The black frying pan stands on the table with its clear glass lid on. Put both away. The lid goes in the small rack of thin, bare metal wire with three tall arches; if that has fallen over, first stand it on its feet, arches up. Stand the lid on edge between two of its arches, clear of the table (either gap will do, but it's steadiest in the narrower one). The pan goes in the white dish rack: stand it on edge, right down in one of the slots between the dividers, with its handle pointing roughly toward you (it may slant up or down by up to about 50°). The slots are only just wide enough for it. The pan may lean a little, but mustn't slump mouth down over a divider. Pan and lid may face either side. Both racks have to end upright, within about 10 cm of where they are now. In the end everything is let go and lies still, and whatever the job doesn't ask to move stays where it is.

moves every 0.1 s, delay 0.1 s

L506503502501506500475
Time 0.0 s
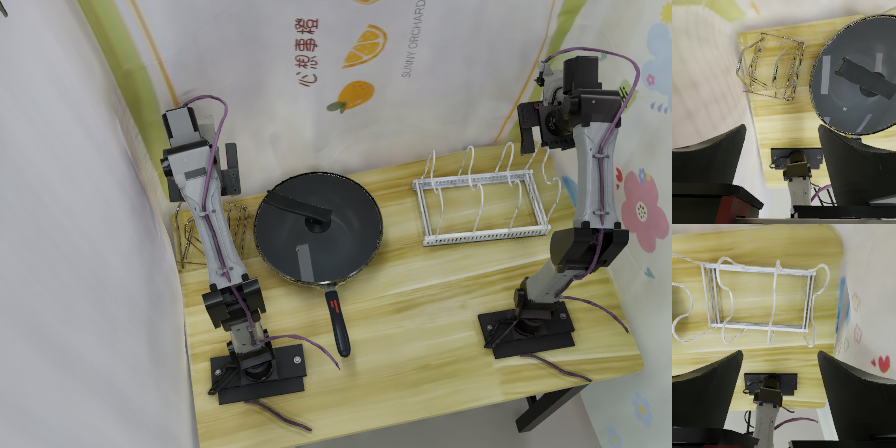C560 R610765453492587549598499518087 L436765422492587549599501515087

L511505503502512500475
L518506505503520500486
L524504505506526500500
L530503506508531501500
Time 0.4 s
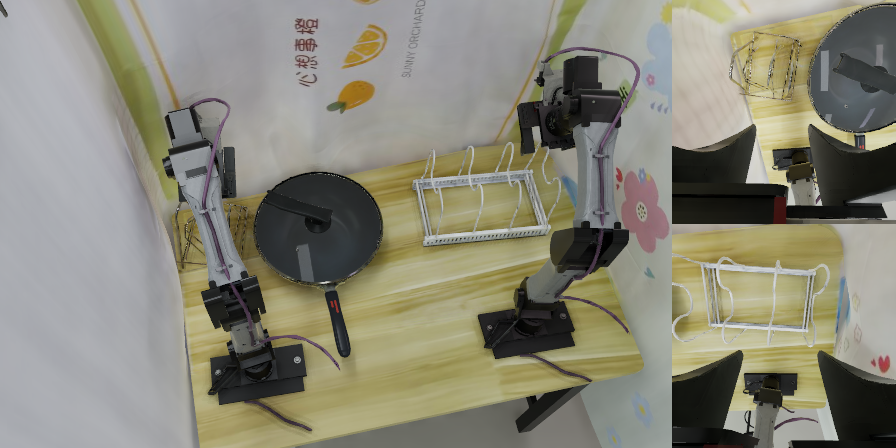C560 R610765453492587549598499518087 L437768423496588548600500509062

L533504506508534500500
L535505507508537500500
L534506508508537500500
L535506508509538500500
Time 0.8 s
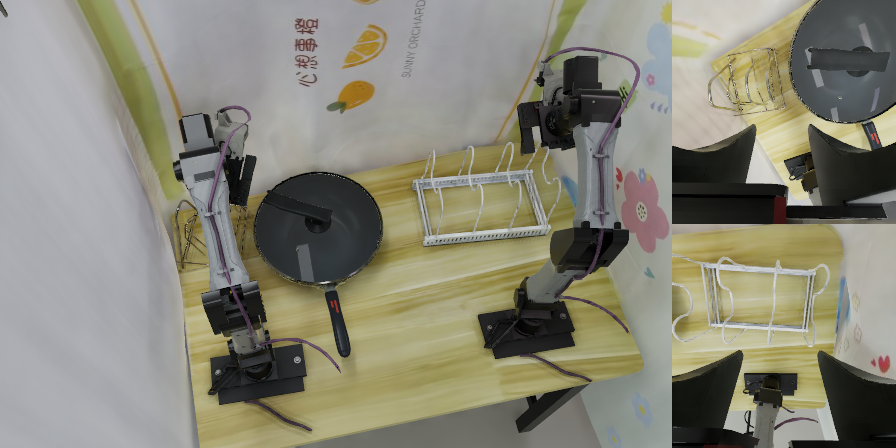C560 R610765453492587549598499518087 L447773425513586550597500475062

L535505507509538500500
L536504507510539499500
L535504508510539499500
L535505508510539499500
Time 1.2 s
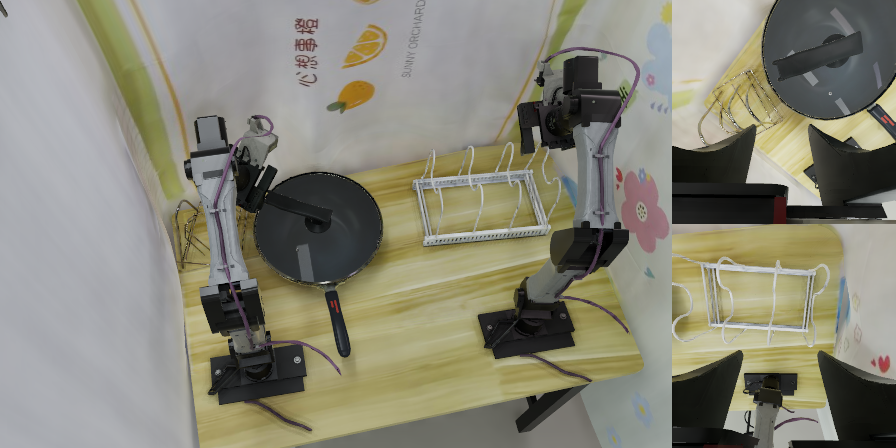C560 R610765453492587549598499518087 L455777427529584546584501446062

L535508510509539499500
L535510510508538498500
L535511510508538498500
L535510509508538498500
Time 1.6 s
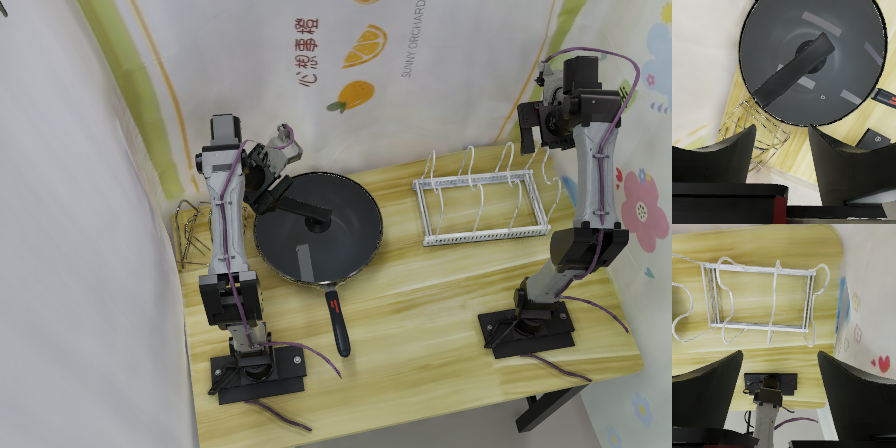C560 R610765453492587549598499518087 L465780430546581536556505417062

L535510507507538497500
L535509508508538497500
L535505511510538497500
L533500512512536496500
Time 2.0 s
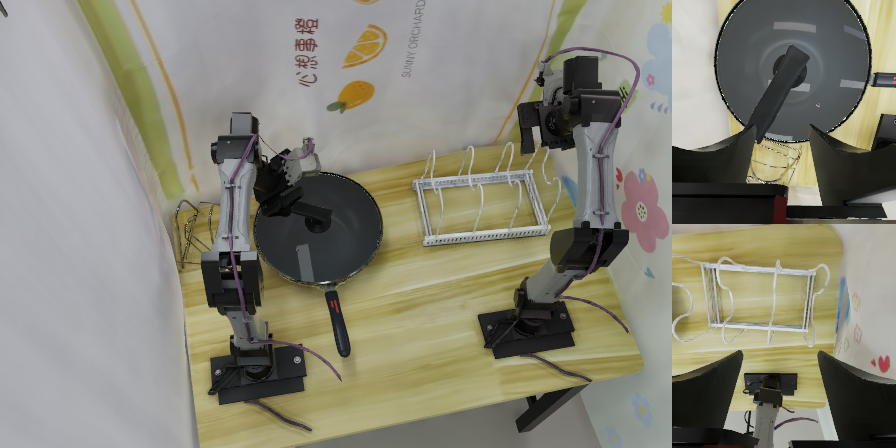C560 R610765453492587549598499518087 L475787431557581517523505403062

L531498512512534495500
L527497512511530495500
L525497511510527495500
L519495509509519496500
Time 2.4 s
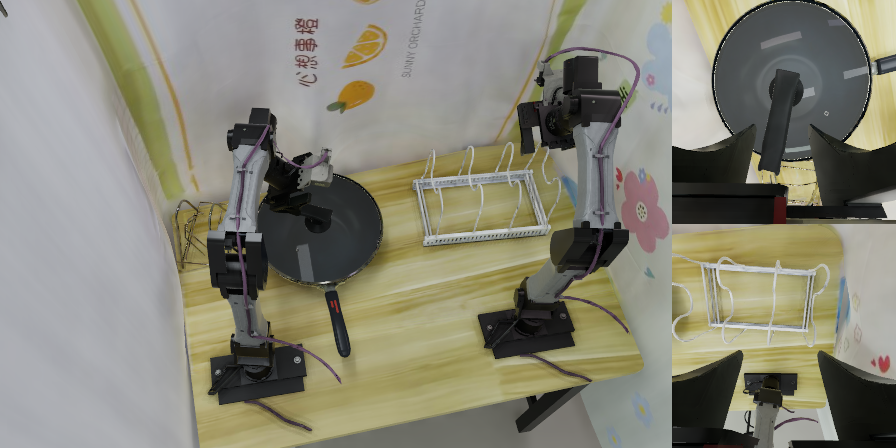C560 R610765453492587549598499518087 L482790434561579502491509401062

L513492507508511496500
L509490505506506496500
L507489505505504496500
L507489504504503496500
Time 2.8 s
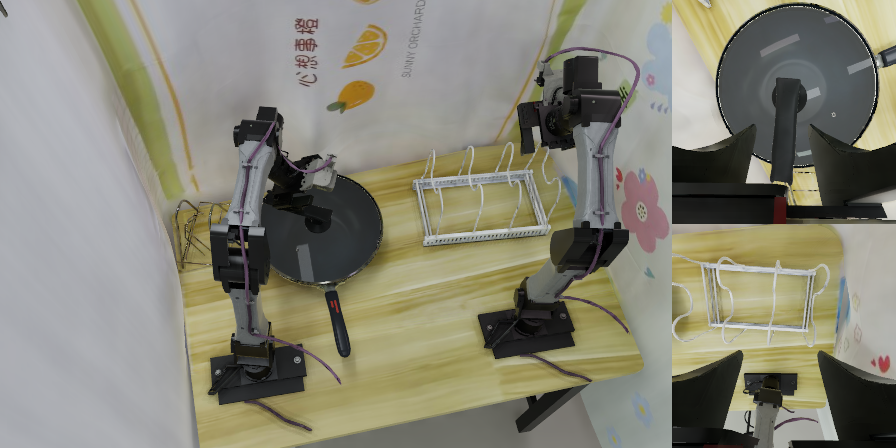C560 R610765453492587549598499518087 L484791435561579498481513403062

L507490504504503496500
L507491503503502496500
L507491503503502496500
L507491503503502496500
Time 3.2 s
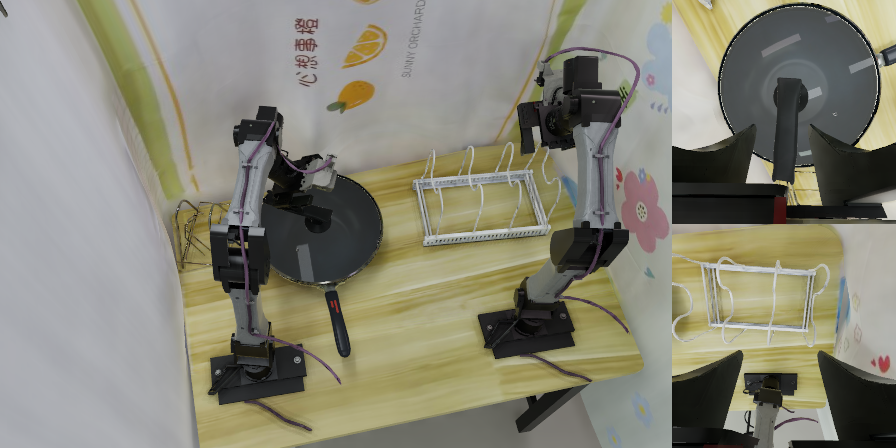C560 R610765453492587549598499518087 L484791435561579499480514403062

L507491503503502496500
L507491503503502496500
L507491503503502496500
L506492503502502496500
L504495501501501497500
L502498501
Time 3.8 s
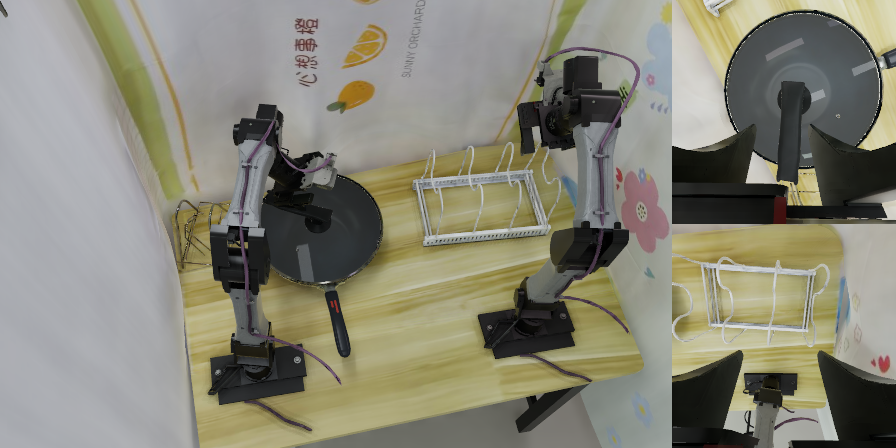C560 R610765453492587549598499518087 L486789436563578500479517404062

hold
hold
hold
L502512499496500501500
L503522498492501501500
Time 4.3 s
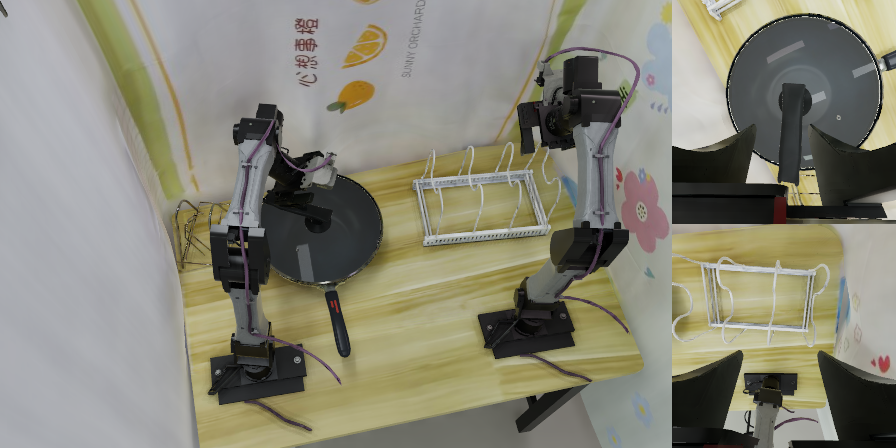C560 R610765453492587549598499518087 L486789436564577499479517404062

L504532496488501502500
L503538494485501502500
L503540493486500502500
L503539493488500502500
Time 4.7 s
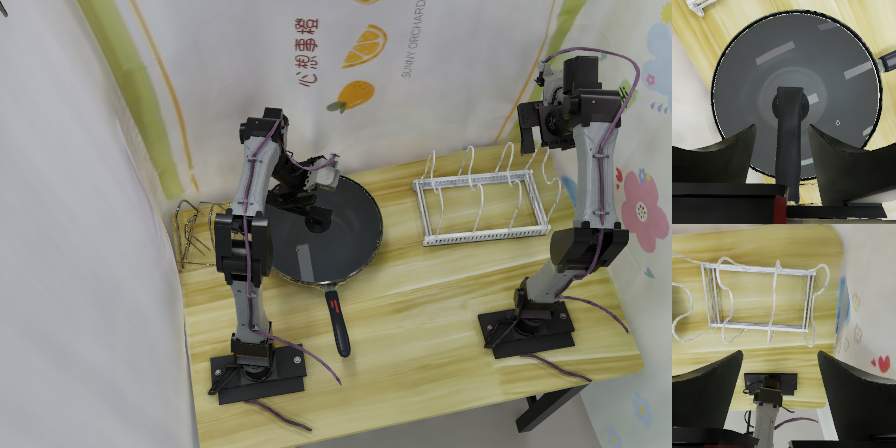C560 R610765453492587549598499518087 L487797436563577490477507403062

L503530494492500501500
L503522494494500501500
L501513495496499501500
L501509495497499501500
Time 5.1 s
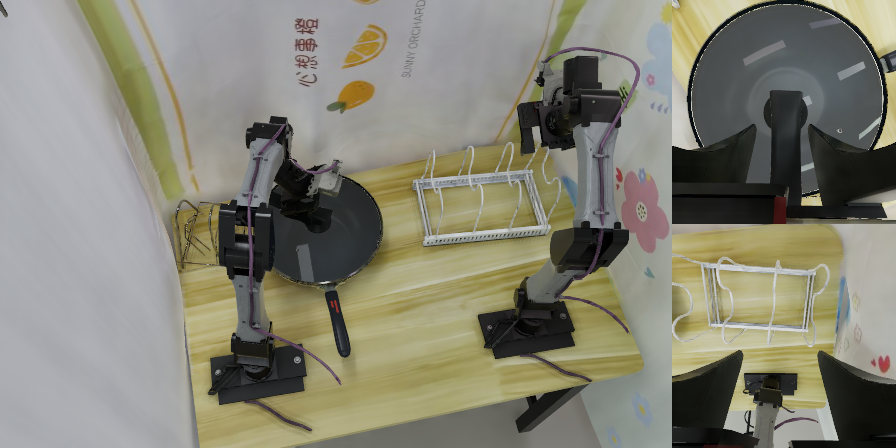C560 R610765453492587549598499518087 L488804435563576485476500403062

L500508495497499501460
L500508495497499501460
L500508495497499501460
L500507497498499501466
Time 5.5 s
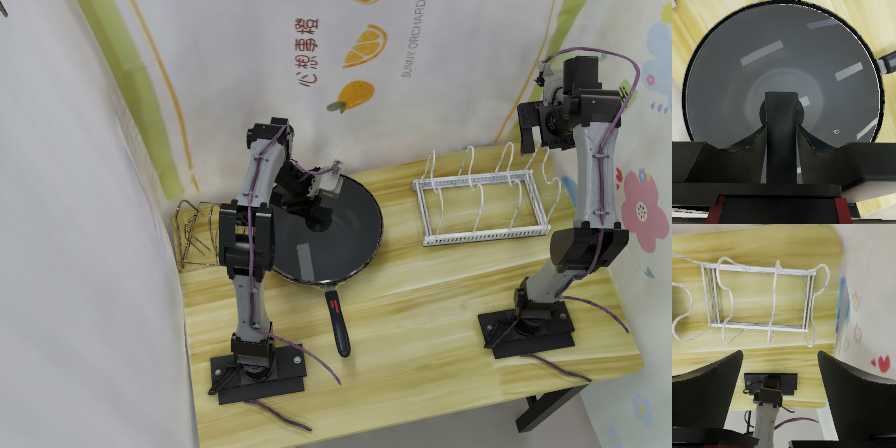C560 R610765453492587549598499518087 L489805434563576484476499403035

L500507497498499501466
L500507497498499501465
L500507497
L500507497
L503495497499499498490
L506483498501499496490
L509468498504499493490
L511454499509499491490
L510438499519498488490
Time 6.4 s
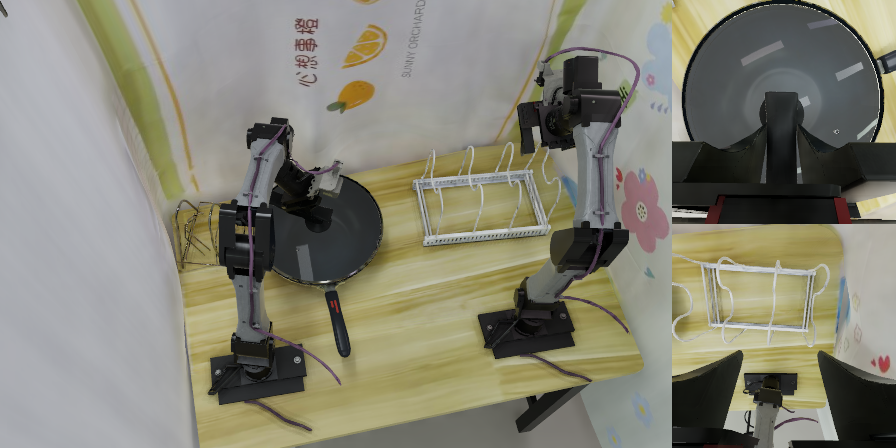C560 R610765453492587549598499518087 L489804434562576483476498403035

L508426501529497485490
L503415497537496483490
L499414491539496482490
L494422487537495484490
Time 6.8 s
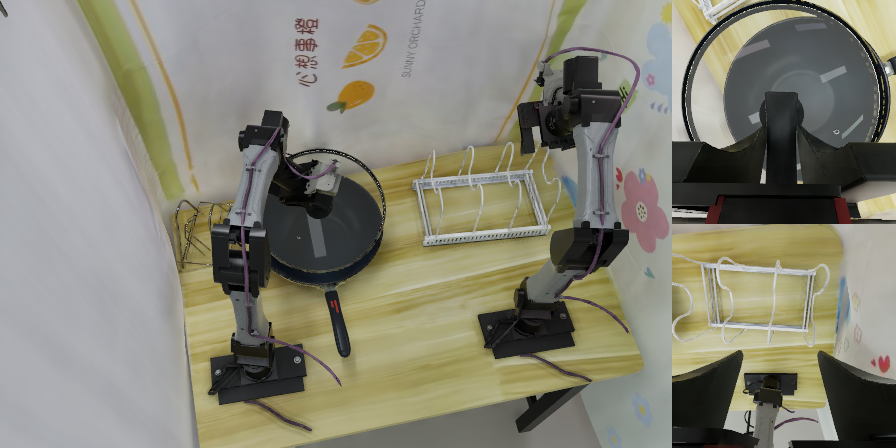C560 R610765453492587549598499518087 L489793435565576499477518404035

L491430487536495487490
L490436487536493489490
L489437486536492491490
L488438486535489493490
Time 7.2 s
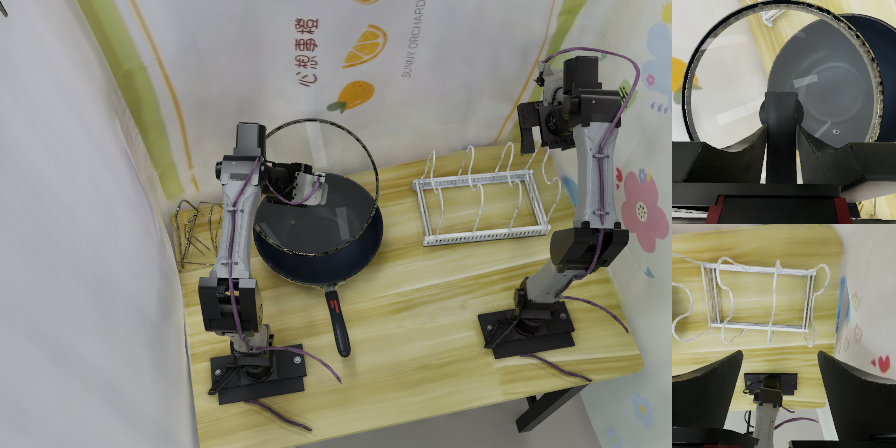C560 R610765453492587549598499518087 L483777434568564534489556418035

L486440486534487495490
L483443487533483497490
L479446488532480499490
L475449489531476500490
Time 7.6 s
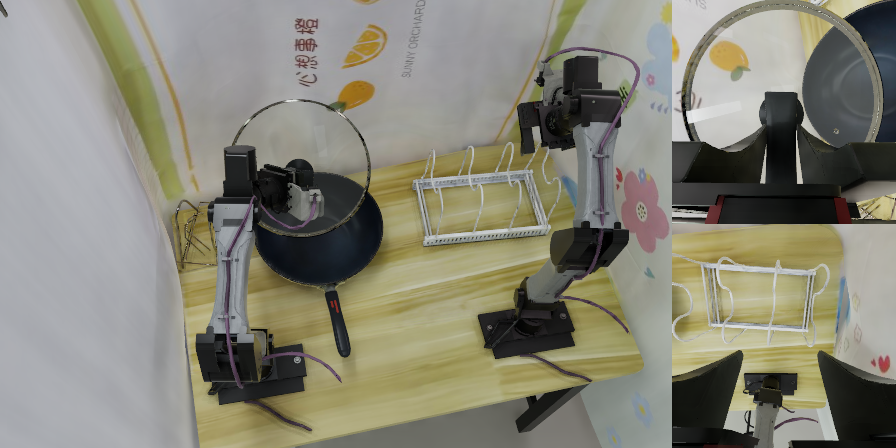C560 R610765453492587549598499518087 L478766432562548562501578438035

L473449490531473501490
L471451491530471502490
L467450492529468502490
L462452493528465503490
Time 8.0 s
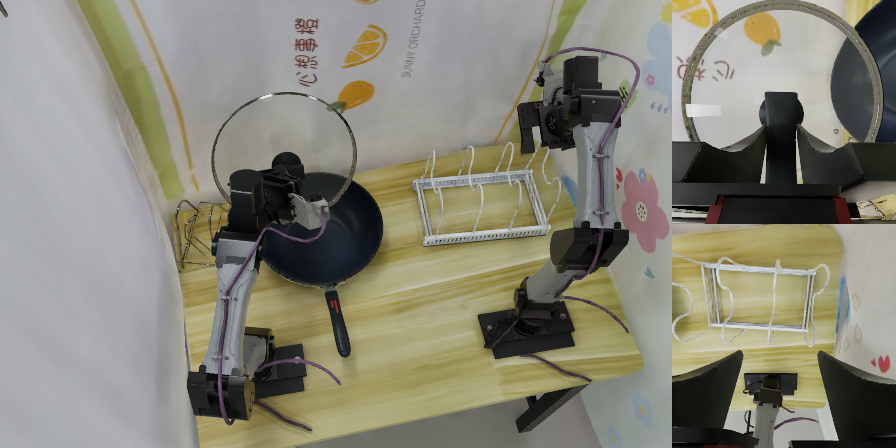C560 R610765453492587549598499518087 L475761431546533582511590458035

L457453493527462503490
L453456493525460504490
L449458492523458504490
L446460491521456505490
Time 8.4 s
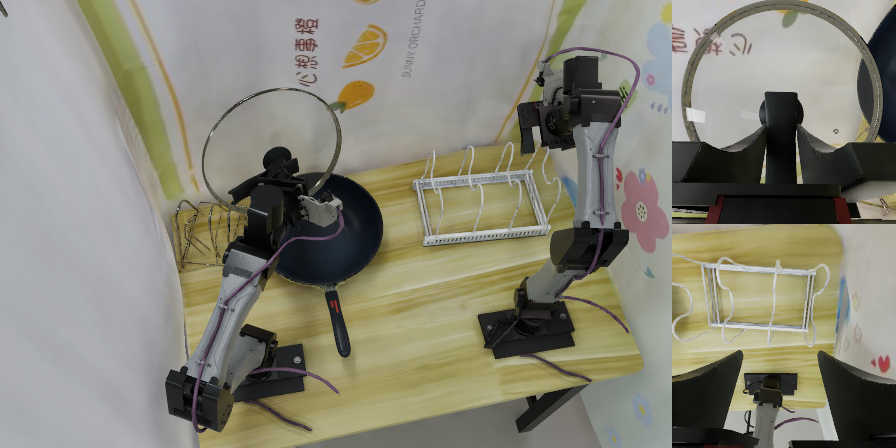C560 R610765453492587549598499518087 L472759432526524594513595473035

L446462490519456507490
L447467490515455509490
L449473489511456512490
L450476486507456512490
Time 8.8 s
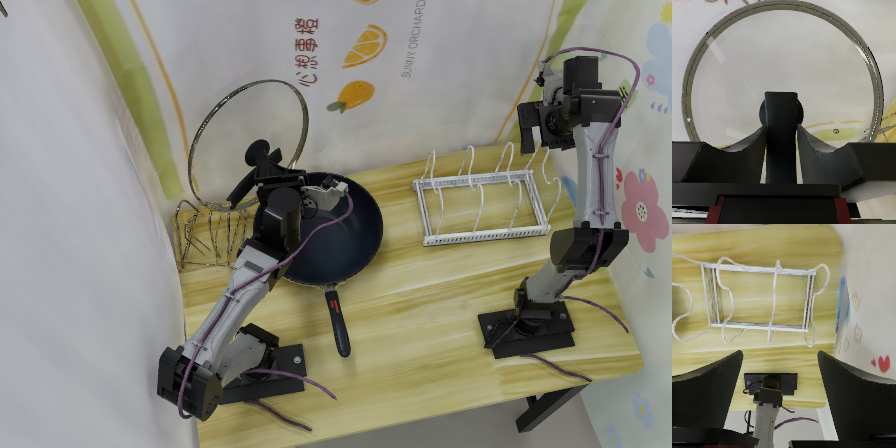C560 R610765453492587549598499518087 L464756434489511599511599490035

L452478483504457512490
L453478480502458511490
L455477477501459509490
L459474473502461506490
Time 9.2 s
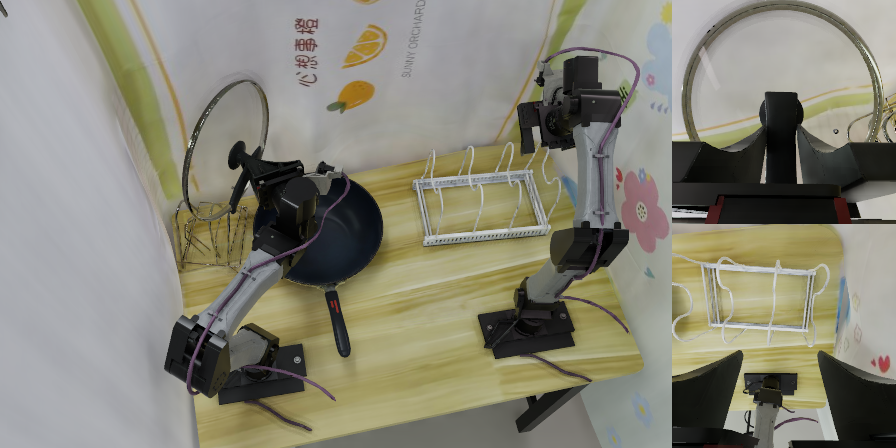C560 R610765453492587549598499518087 L456759436459509591501600490035

L462470471504463503490
L467464471508471500490
L472463473512478498490
L478463476512483497490
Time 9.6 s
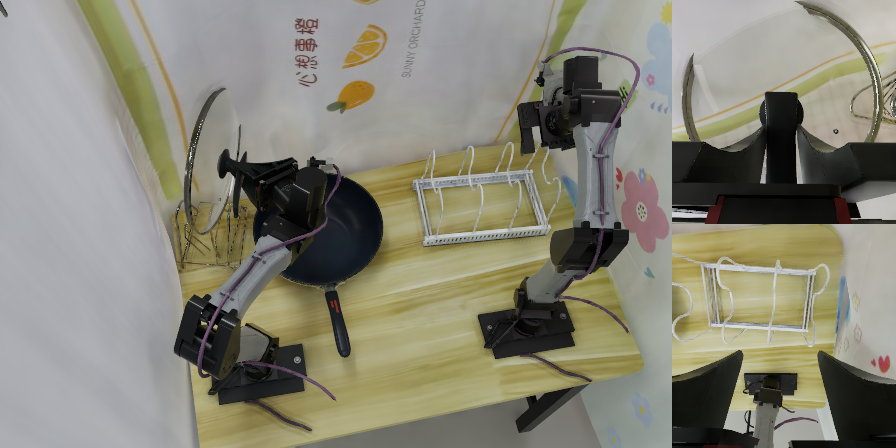C560 R610765453492587549598499518087 L450762434436512576495598481035

L482465479511486498490
L483466480511487498490
L483467481510488498490
L484468481509488499490
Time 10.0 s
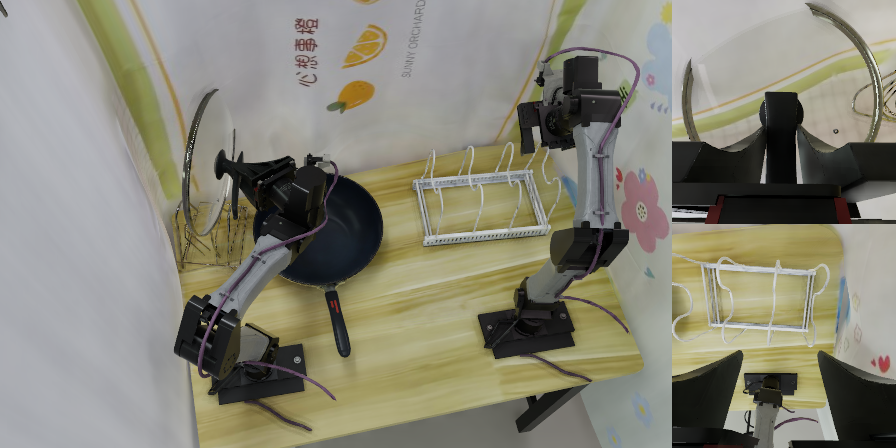C560 R610765453492587549598499518087 L449761433434510575497599483035

L484468481509488499490
L482473478510486499490
L481478476510484500490
L480483473510482500490
L479490471507481501490
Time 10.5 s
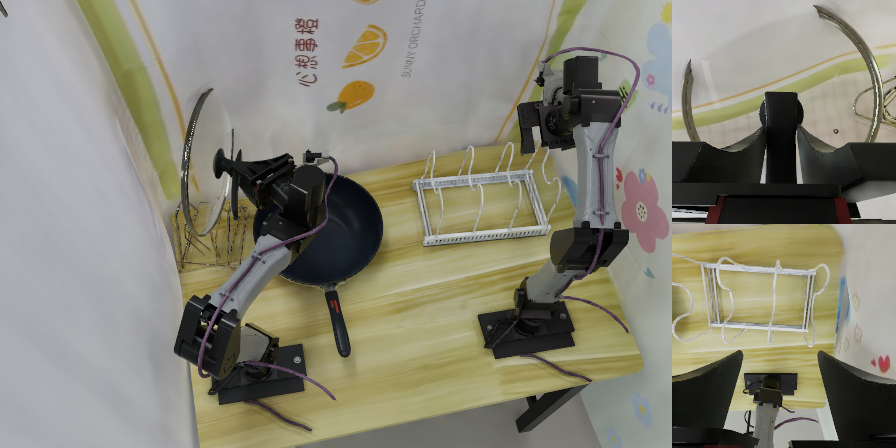C560 R610765453492587549598499518087 L449759433433508574499599489035

L482506475504483502490
L484517479503486502490
L486530484501488503490
L488537489499490504490
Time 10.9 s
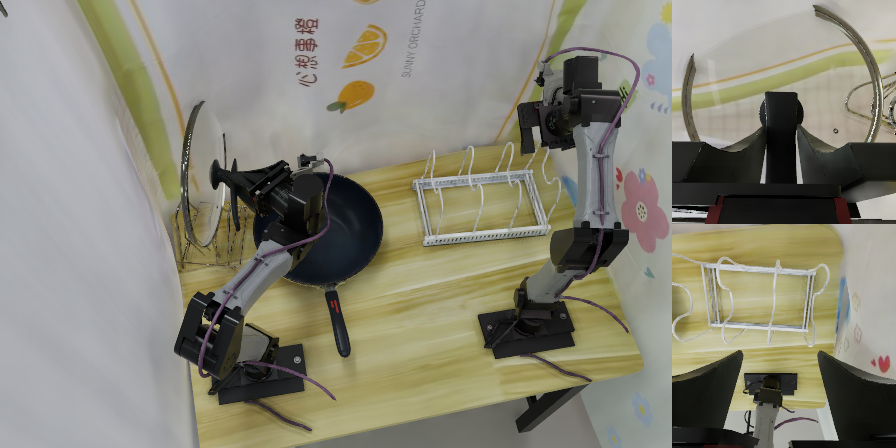C560 R610765453492587549598499518087 L447765430427504568502600497035

L489540491497491504490
L489540492496492504490
L489540493498492503490
L488540496499493502490
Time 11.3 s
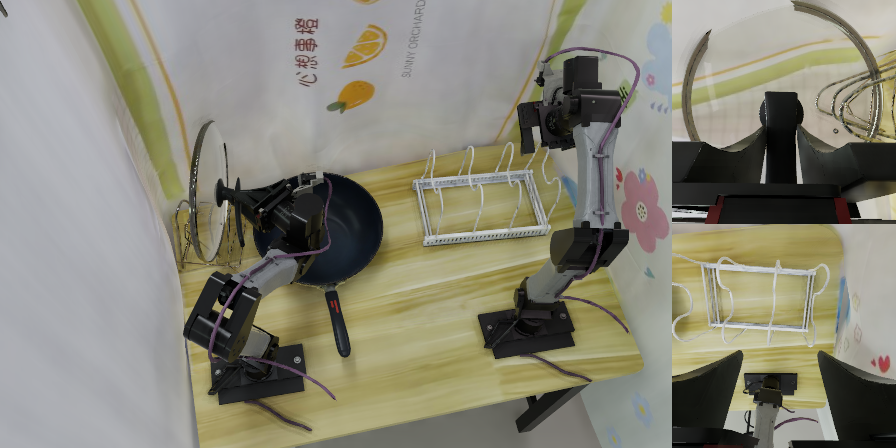C560 R610765453492587549598499518087 L446783430426503567501600496035

L490535496497495503490
L492529496496497503490
L494520496497498502490
L495515496497499502490
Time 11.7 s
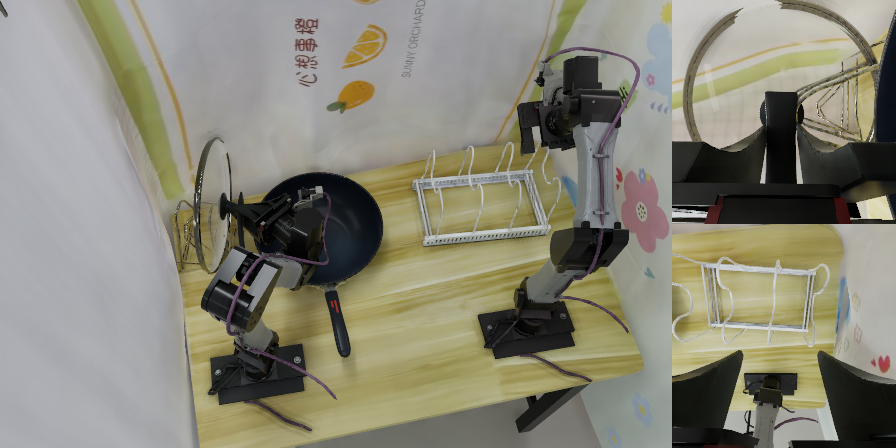C560 R610765453492587549598499518087 L445797431426504567500600494035

L495513495496499502490
L496512495495500503490
L496512495495500502490
L496512495495500503490
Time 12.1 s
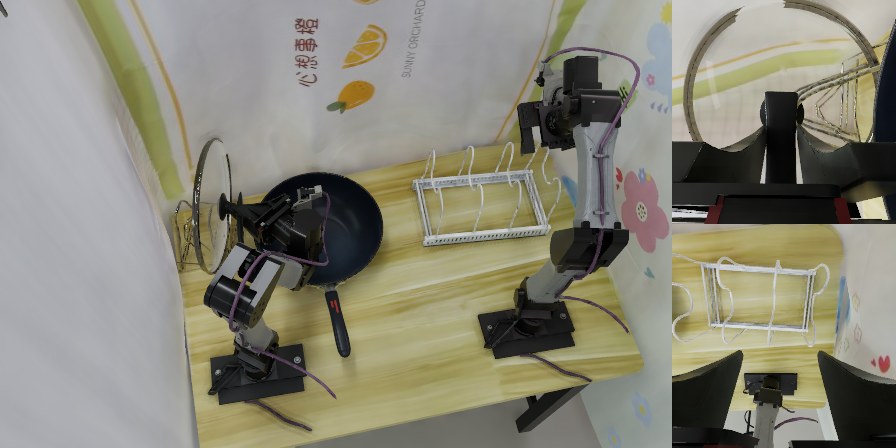C560 R610765453492587549598499518087 L445797431426503567500600496035

L496512495495500502490
L496512495495500503490
L496512495495500502490
L496512495494500503490
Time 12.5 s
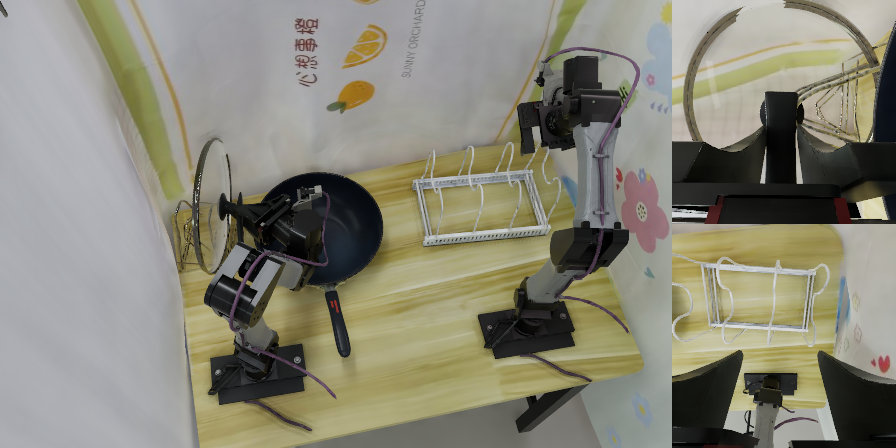C560 R610765453492587549598499518087 L445797431426503567500600496035

L496507494498498501521
L495502493501496499521
L496503493500496499519
L496501493501496499500
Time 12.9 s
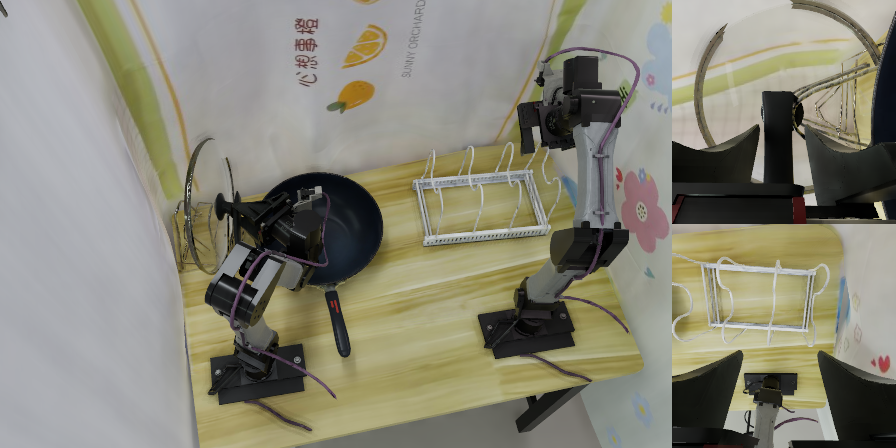C560 R610765453492587549598499518087 L445798431426503567500600495054

L506499494503500498500
L515497495503504498500
R487501498500497500463 L527492495503509498500
R474503496500494499463 L533486494503513498500
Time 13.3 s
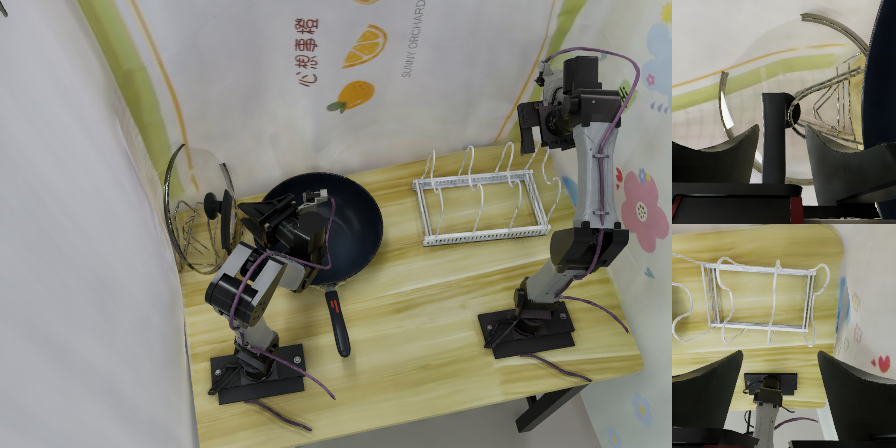C560 R609765453492587549598499518080 L449798432430504571499600493055

R457504493500490499479 L530473501506512492500
R449503491502489499500 L523463510508510487500
R440502488504487499500 L507448518515506474500
R436503484504487499500 L495439521519503465500
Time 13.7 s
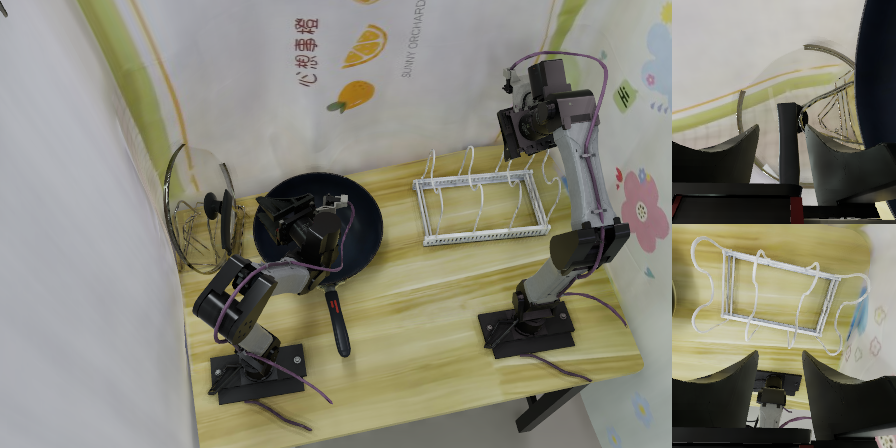C560 R594769451485589544594499534051 L459792434441508580499599489055

R432504481505487499500 L484438515521501457500
R432505480505488499500 L479440510522499453500
R432507479505488499500 L479445503522500452500
R432510480505489499500 L480448499521500452500
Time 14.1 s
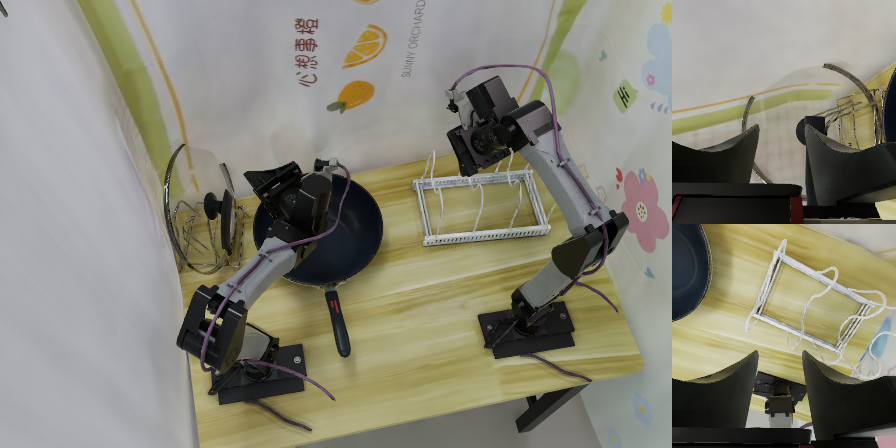C560 R569771443476587543584496554051 L455774438447519582530595497055

R432516480505490498500 L481450492519500452500
R432519478505490498500 L482450489517500453500
R433519476506490499500 L485450484517499453500
R434518475507490499500 L488451481516499454500
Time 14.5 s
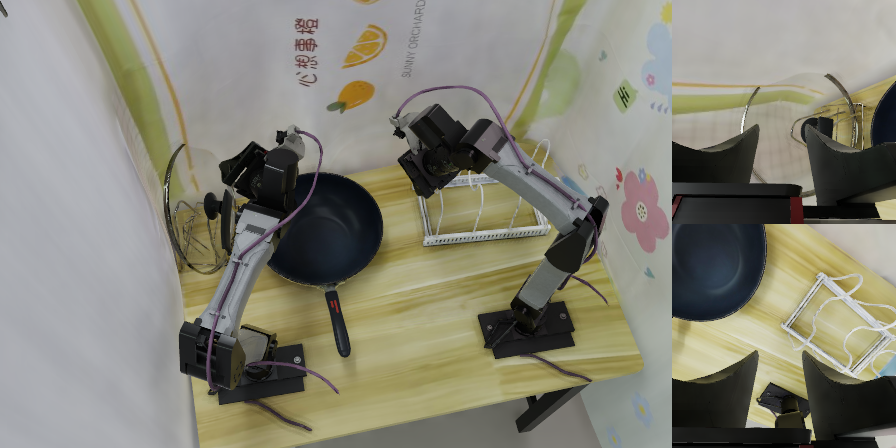C560 R544776434469585542572492569051 L446760435455532584567574508055

R436520473508491499500 L492453477516498455500
R436521472508491499500 L494455475515498456500
R436520471509491501500 L499459475515498459500
R435519471510491502500 L502462477514498463500
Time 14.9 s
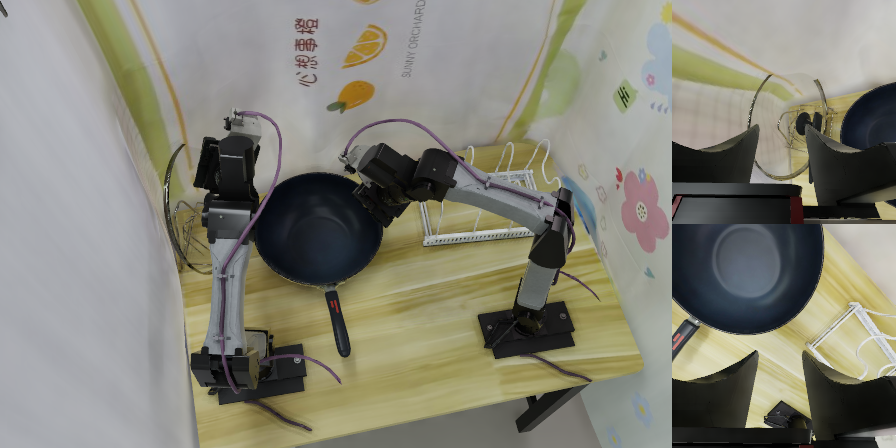C560 R524783424464584541561487579051 L441748428464539585588543517055

R435516470510491504500 L506469481511499468500
R434515469511490505500 L506474483509499472500
R435514469511490506500 L507483490507500481500
R437516469511490505500 L507489495506500489500
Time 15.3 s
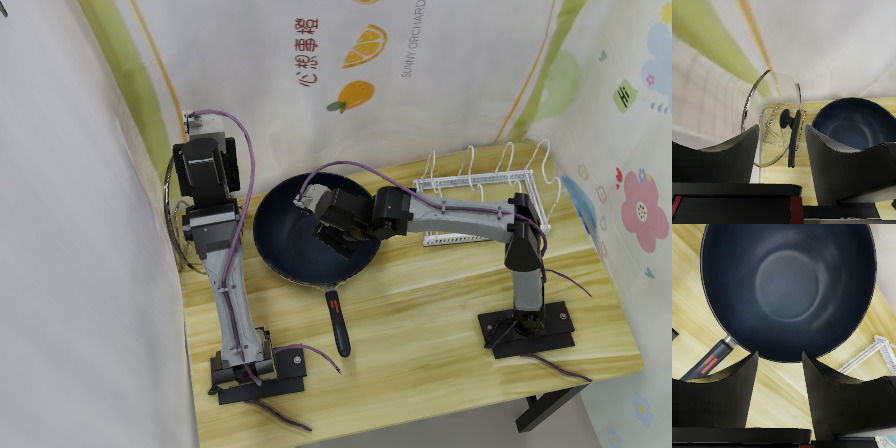C560 R500795411456580542547481586051 L439737420475540588597508524055

R445517473511491505500 L505494497503500494500
R450519476510492505500 L500495497502498497500
R463519485509495504500 L498495496502497498500
R470519492507497503500 L496494495502496499500
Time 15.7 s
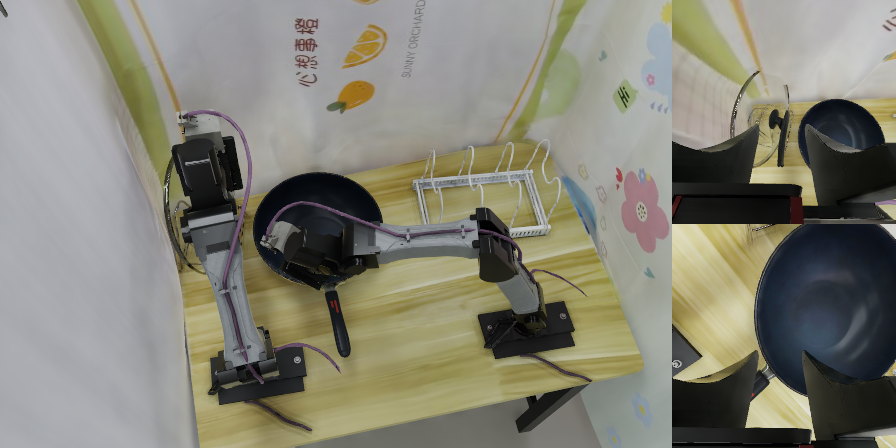C560 R483806400449575542538475589051 L442736420480540590598501521055

R482509498505499502500 L496495495502496499500
R490500500504500502500 L496495495502496499500
R492492500503500503500 L496495496502496499500
R492489500503500504500 L496495495502496500500
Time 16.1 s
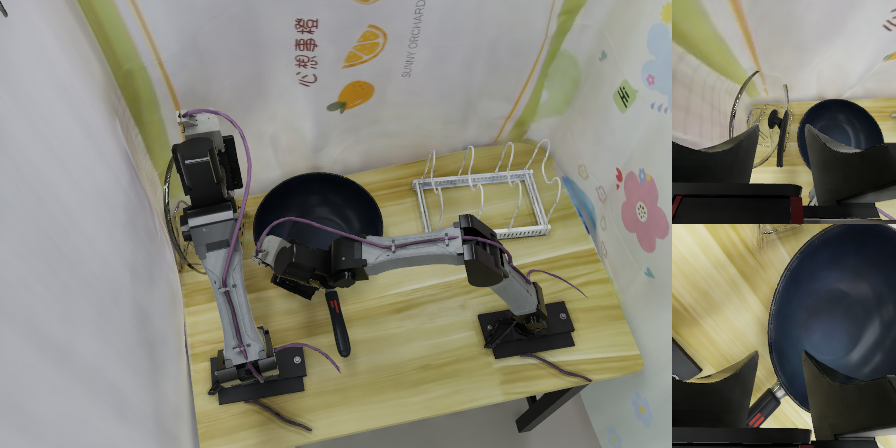C560 R479812399449574544536472589051 L442737420480540589598500521055

R492490499502500504500 L496495495502496500500
R492490499502500504500 L495495495502496500500
R493490499502500503500 L495495495502496500500
R493490499502500503500 L496495495502496500500
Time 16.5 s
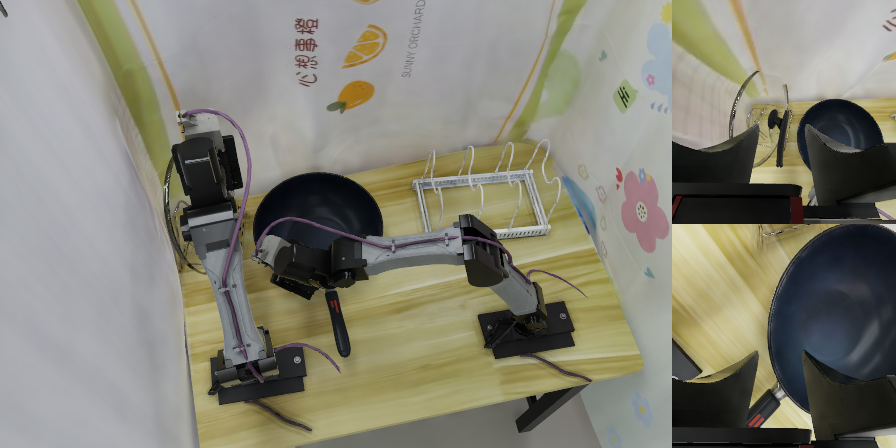C560 R478812399448573544536472589051 L442737420480540589598500522055

R493490499502500503500 L496495495502496500500
R493490499502500503500 L495495495502496500500
R493490499502500503500 L495495495502496500500
R493490499502500503500 L496495495502496500500
R493490499502500503500 L495495495502496500500
R494492499502500503500 L496495495502496500500
R496496499 L495495495502496500500
R498499499 L495495495502496500500
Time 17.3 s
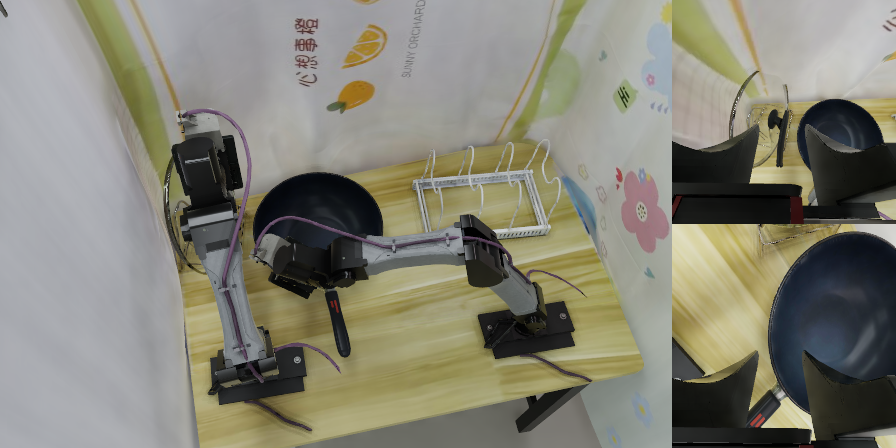C560 R477810399447572545537472589051 L442737420480540589598500522055

L496495495502496500500
L496495495502496500500
L495495495502496500500
L495495495502496500500
L496495495502496500500
